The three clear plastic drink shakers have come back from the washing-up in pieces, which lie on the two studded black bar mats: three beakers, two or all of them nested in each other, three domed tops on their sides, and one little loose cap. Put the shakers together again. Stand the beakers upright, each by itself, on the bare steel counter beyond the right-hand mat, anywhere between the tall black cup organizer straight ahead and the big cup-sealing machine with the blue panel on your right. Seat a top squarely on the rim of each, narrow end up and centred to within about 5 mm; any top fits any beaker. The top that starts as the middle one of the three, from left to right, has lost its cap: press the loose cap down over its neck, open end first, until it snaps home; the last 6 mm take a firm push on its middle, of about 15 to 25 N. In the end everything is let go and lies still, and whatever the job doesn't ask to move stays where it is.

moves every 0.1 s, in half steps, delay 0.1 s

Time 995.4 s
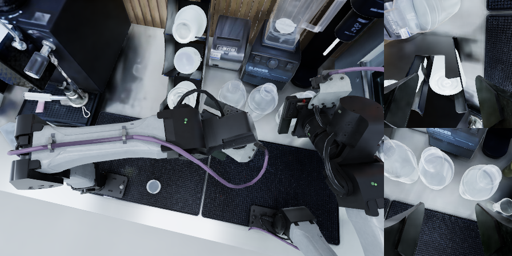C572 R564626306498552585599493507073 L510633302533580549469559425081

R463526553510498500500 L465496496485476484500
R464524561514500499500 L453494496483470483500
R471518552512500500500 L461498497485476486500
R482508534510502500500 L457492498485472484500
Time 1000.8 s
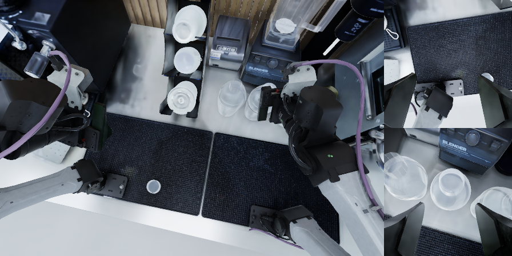C572 R557632318497548588599492508073 L439616292522578559594500465087

R502516544
R504506544507500503500
R503502540507500503500
R503502538506500501500
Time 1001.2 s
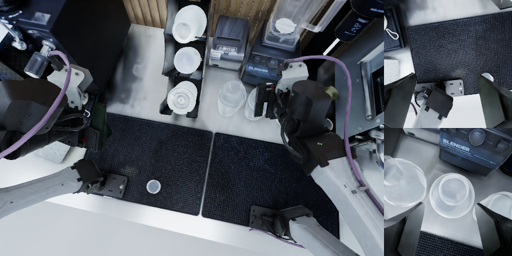C572 R556637322497550587599492508073 L439616292522578559594500465087

R503498538506498501500
R503498538506498501500
R503496536506498501500
R504494534506500501500
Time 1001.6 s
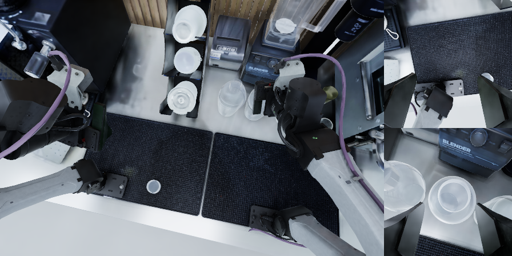C572 R556639325497550586599492508073 L439616292522578559594500465087

R504494534506500501500
R504494534
R505490530506500501500
R505486528506500501500
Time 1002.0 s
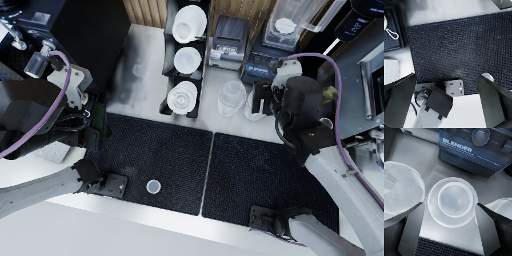C572 R556642326497551586599492508073 L439616292522577559594500465087

R505482526509500503500
R505482526509500503500
R505482526508500501500
R504484524506500501500
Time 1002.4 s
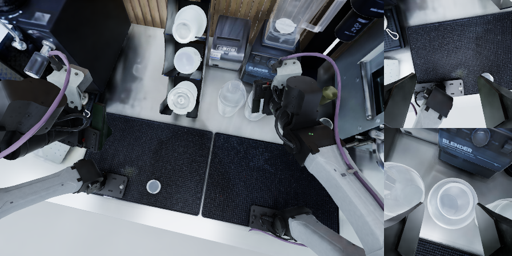C572 R556642326497551586599492508073 L439616292522577559594500465087

R504484522506500501500
R501482516506498501500
R500484510
R499490504
